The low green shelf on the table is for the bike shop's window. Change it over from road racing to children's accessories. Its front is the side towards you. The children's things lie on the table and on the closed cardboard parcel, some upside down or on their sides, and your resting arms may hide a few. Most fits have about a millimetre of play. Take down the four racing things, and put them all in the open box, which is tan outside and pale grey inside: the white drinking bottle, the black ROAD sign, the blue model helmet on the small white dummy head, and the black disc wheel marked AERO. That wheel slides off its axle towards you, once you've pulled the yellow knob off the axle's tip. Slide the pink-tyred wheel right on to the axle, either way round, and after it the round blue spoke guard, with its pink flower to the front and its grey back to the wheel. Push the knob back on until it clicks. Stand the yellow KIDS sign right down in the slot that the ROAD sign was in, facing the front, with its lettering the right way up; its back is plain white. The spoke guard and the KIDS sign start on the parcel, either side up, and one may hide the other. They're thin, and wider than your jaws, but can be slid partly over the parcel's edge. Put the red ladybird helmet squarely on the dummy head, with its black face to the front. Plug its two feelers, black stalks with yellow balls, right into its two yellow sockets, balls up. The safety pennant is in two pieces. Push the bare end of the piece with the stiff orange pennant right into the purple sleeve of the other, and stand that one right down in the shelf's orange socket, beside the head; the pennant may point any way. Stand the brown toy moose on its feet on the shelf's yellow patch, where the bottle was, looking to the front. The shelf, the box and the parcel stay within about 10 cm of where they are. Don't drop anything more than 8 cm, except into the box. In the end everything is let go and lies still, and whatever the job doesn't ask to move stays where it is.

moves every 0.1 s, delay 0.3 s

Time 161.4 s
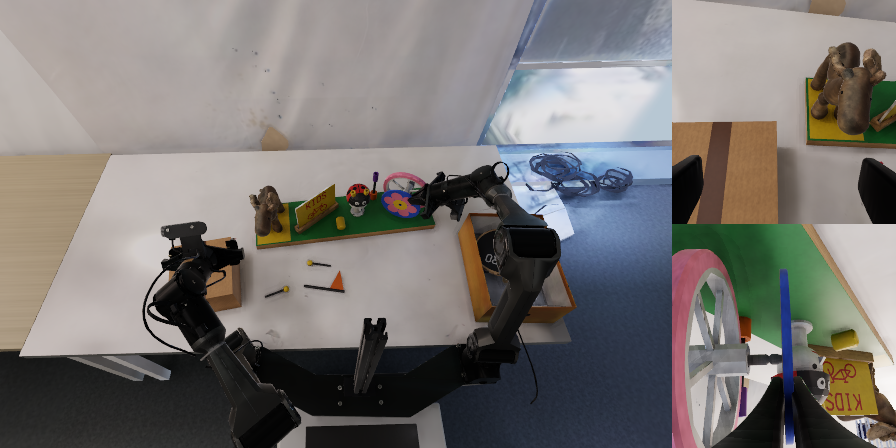C557 R552710405435571527460498408004 L427674349488564576599500516090

R512496520504505499497
R500500500500500500497
hold
hold
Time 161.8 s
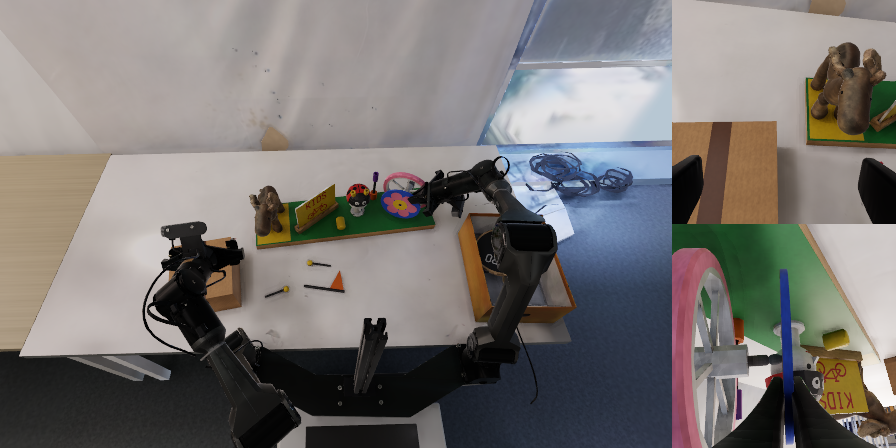C557 R552710405433571521465494407004 L427674349488564576599500516090

R501500502
R499499498502503499497
R497499493503504499497
R495497491504504499497
R493494491504504499497
R492494492504503499497
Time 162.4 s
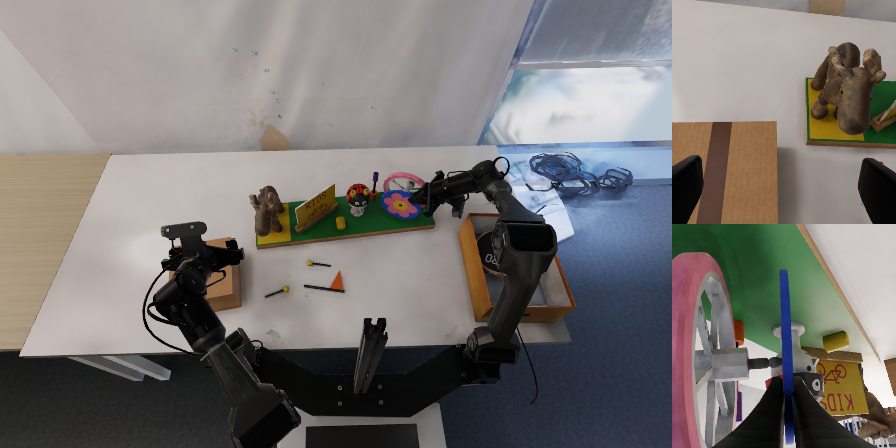C557 R553710404435572524461496408004 L427674349488564576599500516090

R493494492504503500497
R494495495503502500497
R495496497
R497497501
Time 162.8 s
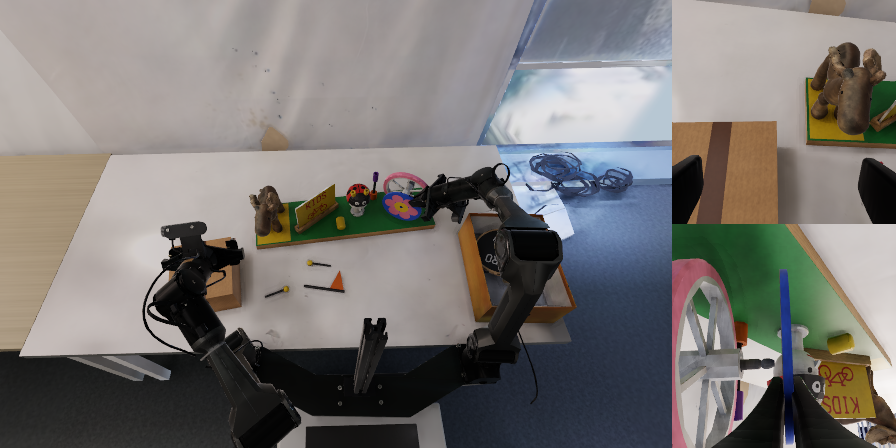C557 R552710402437572529457499410004 L427674349488564576599500516090

R499497503
R499497504
R498497505
R498497504
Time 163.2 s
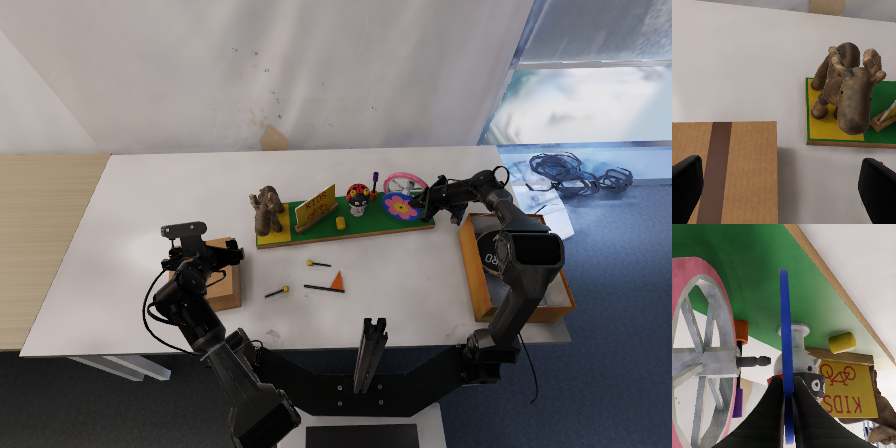C557 R552709402438572531456501410004 L427674349488564576599500516090

R498498502
R498498501
R498499501
R498499501
R498499500
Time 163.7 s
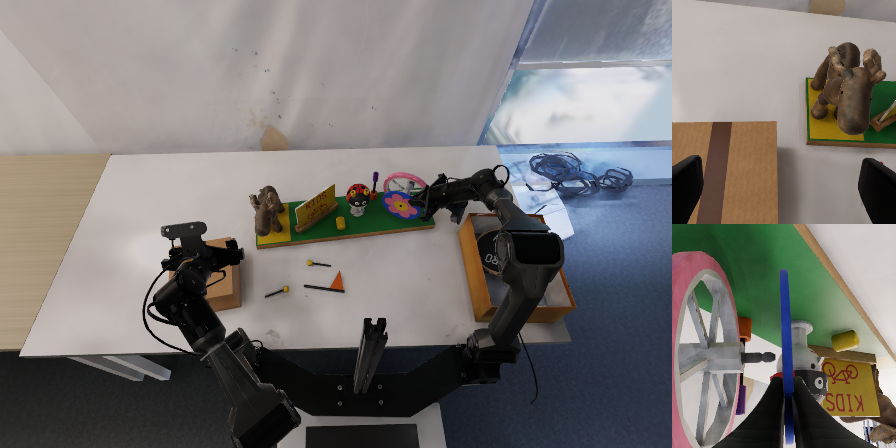C557 R552709403438572531456501410004 L427674349488564576599500516090

R498499500
hold
hold
hold
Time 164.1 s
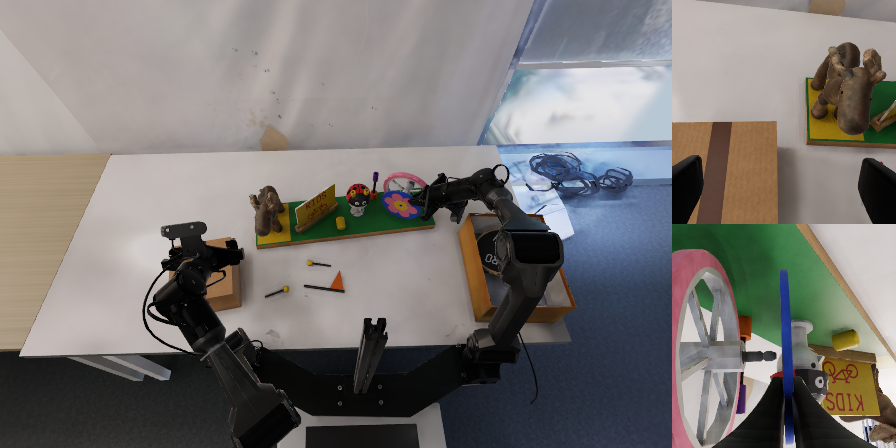C557 R552709403437572531457501410004 L427674349488564576599500516090

hold
L508503504499504498500
L516506509498507495500
L530510516497513490500
L540513520496516487500
L553515525495519484500
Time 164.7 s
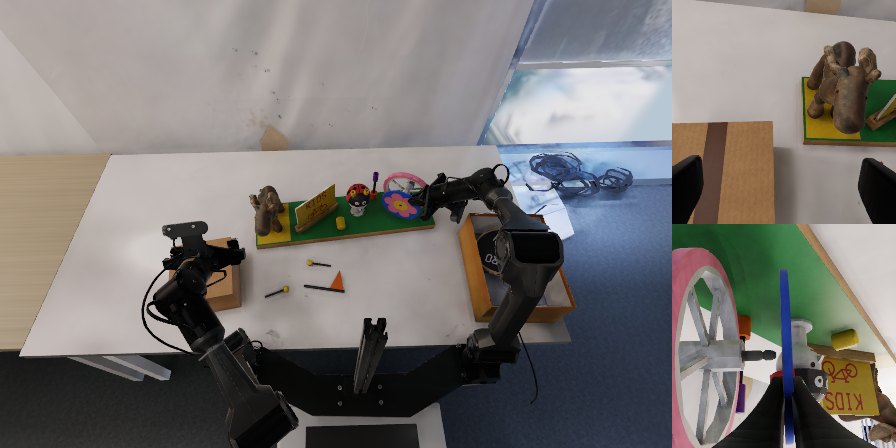C557 R552709403437572531457501410004 L430675350493565576599498511090

L563516529494520482500
L570515531494519481500
L572515531494517482500
L573514530494513484500
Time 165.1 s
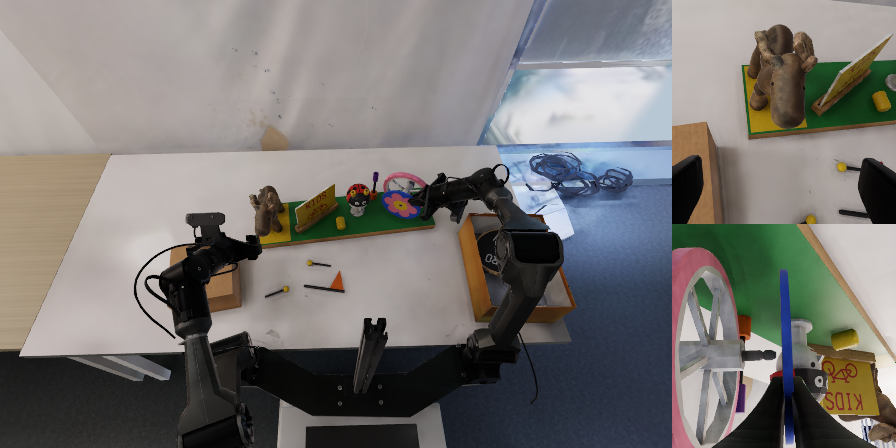C557 R552709403437572531457501410004 L446680358520569570598483490090

L574513530494511485500
L574511531494508487500
L574511531495507488500
L575509530495505489500
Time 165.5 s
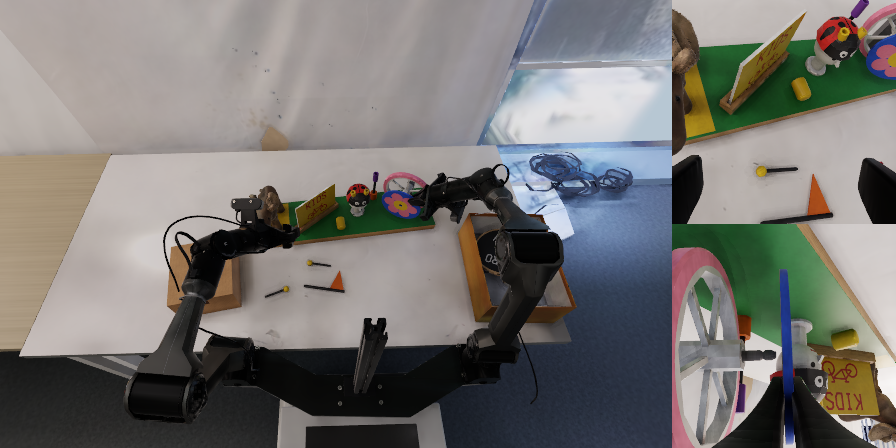C557 R552709403437572531457501410004 L474689369546570554589462473090

L575510530495504490500
L572509528496503491500
L569509526497502491500
L560507522498501492500
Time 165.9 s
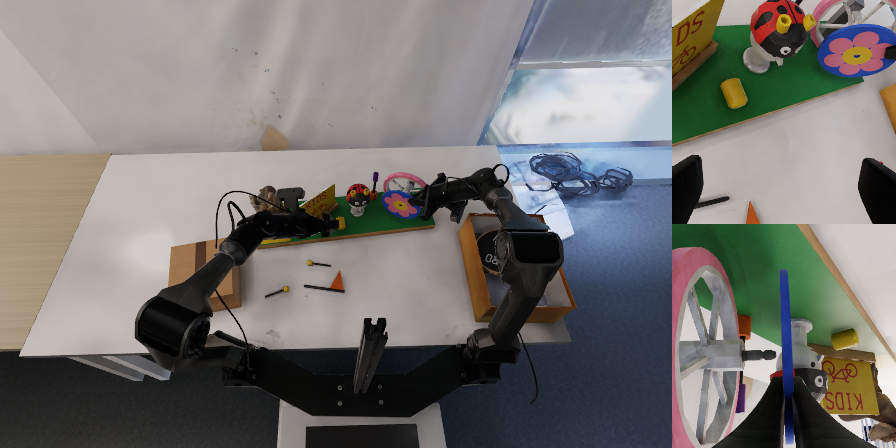C557 R552709403437572531457501410004 L499696379557569545582451470090

L553504519498500493500
L543502516499500495500
L536500514499500495500
L527498511500500496500
